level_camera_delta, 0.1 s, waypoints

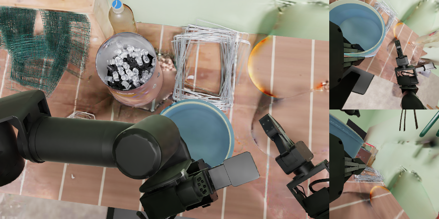R 202 859 134, -54 10 83, 50 84 23, 0. L 58 792 8, 33 93 14, 36 2 -93, 13. Camera 984, -4 98 19, 100 4 0

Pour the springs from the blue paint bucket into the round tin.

R500500500 L495508500504500503487
